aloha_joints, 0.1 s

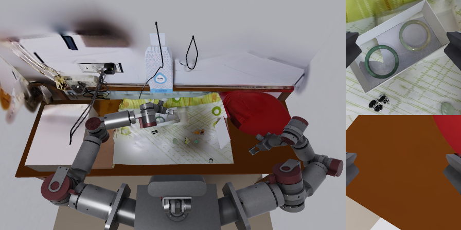R joints 135 -28 -86 -122 83 130 12, 319 -460 148, 31 2 -95, 62 -76 19, 82. L joints 2 86 -6 -67 -62 74 -66, 553 65 150, 45 -19 -87, -30 -95 6, 80. Camera -120 0 1280, 49 1 -87, -1 -100 -2
[0.032, 1.501, -0.100, -1.165, -1.083, 1.288, -1.147, 0.96, 2.363, -0.488, -1.509, -2.132, 1.455, 2.266, 0.201, 0.99]

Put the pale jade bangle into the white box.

done
